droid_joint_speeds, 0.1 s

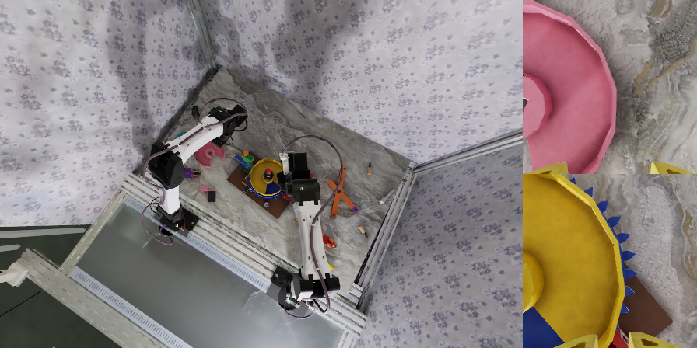R joints 34 109 105 -64 -3 -9, 365 -49 181, 28 25 -93, 68 -74 1, 12. L joints -11 120 100 -74 -24 -100, 390 308 89, 0 41 -91, 100 0 0, 34. Camera 168 -44 942, 20 11 -97, 50 -87 0

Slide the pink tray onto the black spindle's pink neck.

[0.00, 0.00, 0.00, 0.00, 0.00, 0.00, 0.88, 0.05, 0.03, -0.15, 0.22, 0.00, 0.07, 0.63]
